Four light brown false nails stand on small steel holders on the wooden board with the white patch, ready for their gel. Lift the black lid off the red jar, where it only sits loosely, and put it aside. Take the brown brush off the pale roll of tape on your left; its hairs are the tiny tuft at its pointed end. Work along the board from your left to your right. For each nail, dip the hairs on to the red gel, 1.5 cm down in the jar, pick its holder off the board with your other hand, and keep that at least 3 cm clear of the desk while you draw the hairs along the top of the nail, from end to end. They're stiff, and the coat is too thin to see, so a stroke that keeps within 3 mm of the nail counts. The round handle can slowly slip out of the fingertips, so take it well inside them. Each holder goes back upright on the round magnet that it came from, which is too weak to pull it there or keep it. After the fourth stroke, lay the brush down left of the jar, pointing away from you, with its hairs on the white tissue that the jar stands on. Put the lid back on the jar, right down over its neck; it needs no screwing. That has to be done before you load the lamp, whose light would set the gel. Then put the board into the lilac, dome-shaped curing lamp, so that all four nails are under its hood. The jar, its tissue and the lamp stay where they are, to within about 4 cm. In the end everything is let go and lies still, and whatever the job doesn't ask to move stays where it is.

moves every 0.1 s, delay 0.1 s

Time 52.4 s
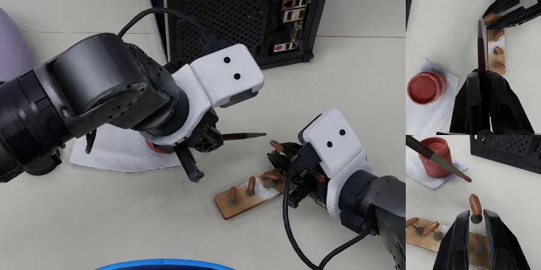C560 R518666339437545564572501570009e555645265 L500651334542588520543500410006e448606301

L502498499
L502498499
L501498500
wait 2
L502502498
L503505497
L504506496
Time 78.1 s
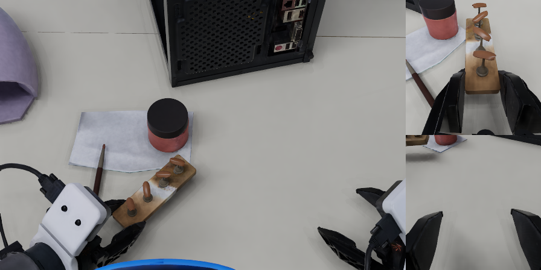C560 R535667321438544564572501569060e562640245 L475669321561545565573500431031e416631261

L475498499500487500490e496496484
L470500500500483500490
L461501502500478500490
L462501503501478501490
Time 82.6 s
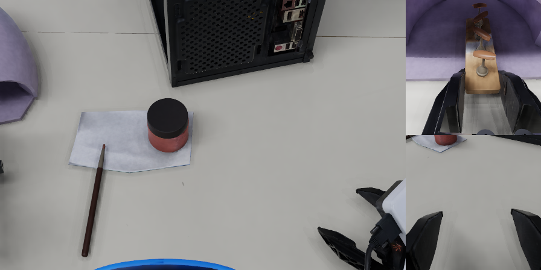C560 R535667321438544564572501569060e562640245 L423672353479544587597500524031e423637270

L487502529
L491506517
L495506509
L497502503
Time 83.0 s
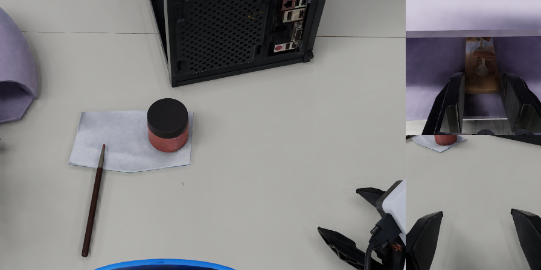C560 R535667321438544564572501569060e562640245 L420674362479544587597500524031e428637278

L500502501
L501502500498500500515
L501502500498500500515
L501501501499500500510
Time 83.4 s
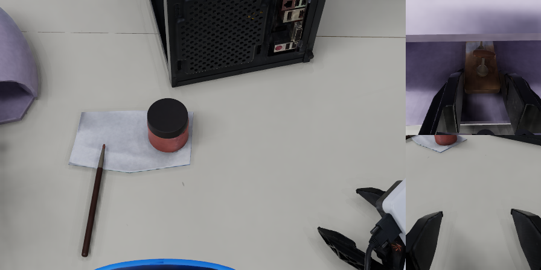C560 R535667321438544564572501569060e562640245 L420674362479543587597500524038e428637278

hold
hold
hold
hold
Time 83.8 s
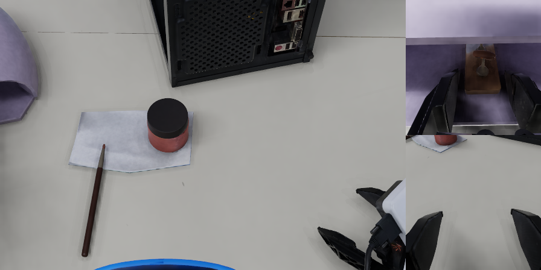C560 R535667321438544564572501569060e562640245 L420674362478544587597501524044e428637278

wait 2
L504499490
L507498480
L513494470504501500506
L514489466507500501506
L514489474508500500500
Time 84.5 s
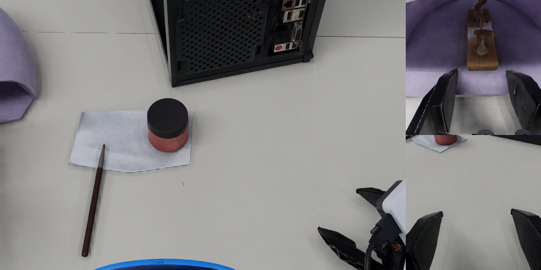C560 R535667321438544564572501569060e562640245 L421674354478543588597502524048e424638272

L514485479509500501507
L509479483512499502507
L508478483512500502500e498504477
L506480486511500502500e500504481
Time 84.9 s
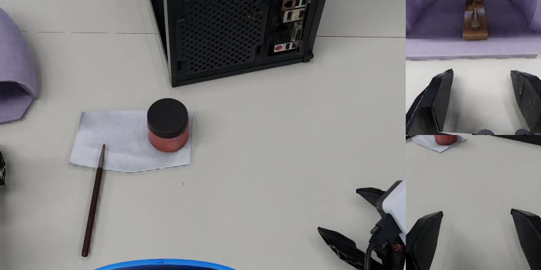C560 R535667321438544564572501569060e562640245 L426674344477538589597502524056e422639262

L503479492510499502500
L503482495509499501500
L502486495508499501500
L502488494507499501500
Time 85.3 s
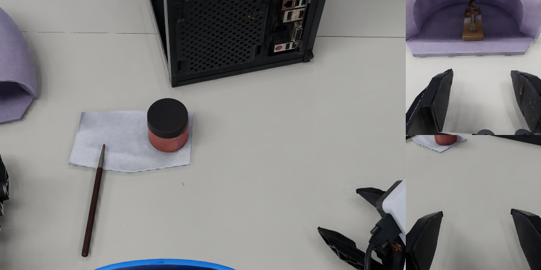C560 R535667321438544564572501569060e562640245 L427671340476532592597502524056e422640257

L502488494506500501500
L503489494506500500500
L503489494506500500500
L501490495505500501500
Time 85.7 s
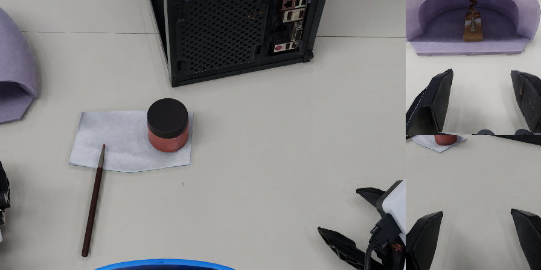C560 R535667321438544564572501569060e562640245 L428670337476528593597501525056e422641255

L501491498504500500500
L501492500503500500500
L500493500
L500493500
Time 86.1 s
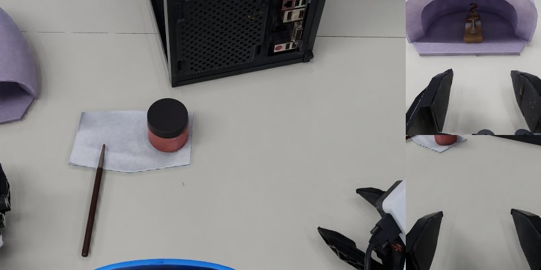C560 R535667321438544564572501569060e562640245 L428669336475527593597501525056e422641254

L499494500
L499494500
L498496500
L499497501
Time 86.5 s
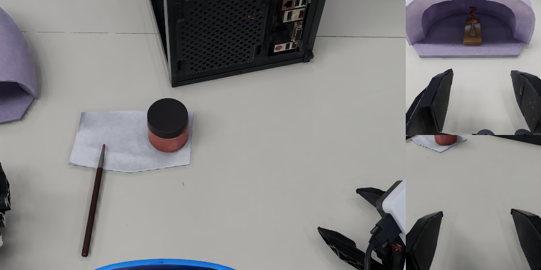C560 R535667321438544564572501569060e562640245 L428668336476525594597501525056e421641254

hold
hold
hold
hold
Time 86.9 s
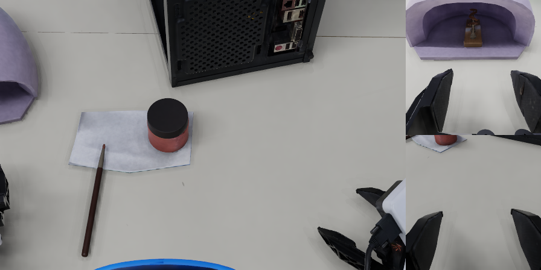C560 R535667321438544564572501569060e562640245 L428667336475525594597500525056e421640254

hold
hold
hold
hold
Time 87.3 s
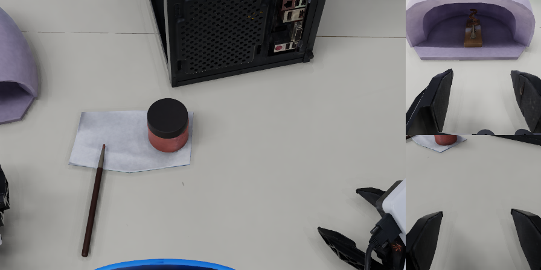C560 R535667321438544564572501569060e562640245 L428667336475525594597500525056e421640254

hold
hold
hold
hold
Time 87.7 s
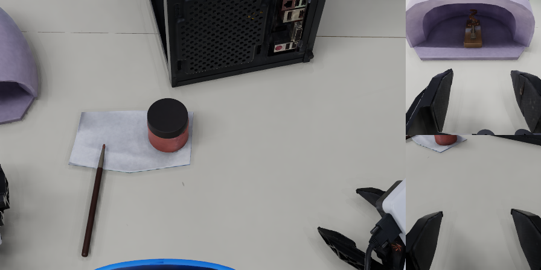C560 R535667321438544564572501569060e562640245 L428667336475525594597500525056e421640254

done
